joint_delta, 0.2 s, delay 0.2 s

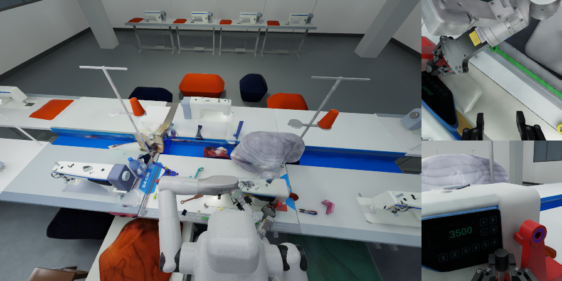R joints -44 16 -20 -117 -3 -22 -57, 293 -319 139, 85 -53 5, -53 -85 -2, 16. L joints -97 14 89 -107 -23 30 -63, 261 -135 231, -5 -41 -91, -49 80 -34, 43. Camera -42 72 1210, 64 0 -77, -1 -100 -1

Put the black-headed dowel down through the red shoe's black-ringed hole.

R506497499512500492501485 L500500500500500500500501
